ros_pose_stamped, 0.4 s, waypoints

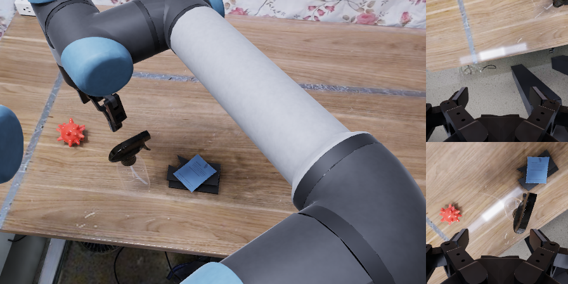R 465 264 241, 0 0 -100, -64 -77 0, 85. L 292 411 302, 1 2 -100, -22 -98 -2, 85. Camera 13 8 877, 54 5 -84, 10 -99 0
right_pose: {position: {x: 0.4648, y: 0.2643, z: 0.2407}, orientation: {x: 0.941, y: -0.337, z: 0.000, w: 0.000}}
right_gripper: {position: 0.0848}
left_pose: {position: {x: 0.2922, y: 0.4111, z: 0.3023}, orientation: {x: -0.994, y: 0.109, z: -0.004, w: 0.012}}
left_gripper: {position: 0.0850}

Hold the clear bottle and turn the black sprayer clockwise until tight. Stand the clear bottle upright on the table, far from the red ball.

right_pose: {position: {x: 0.4346, y: 0.2265, z: 0.2107}, orientation: {x: 0.899, y: -0.438, z: -0.001, w: -0.001}}
right_gripper: {position: 0.0850}
left_pose: {position: {x: 0.2923, y: 0.4111, z: 0.3024}, orientation: {x: -0.994, y: 0.109, z: -0.004, w: 0.012}}
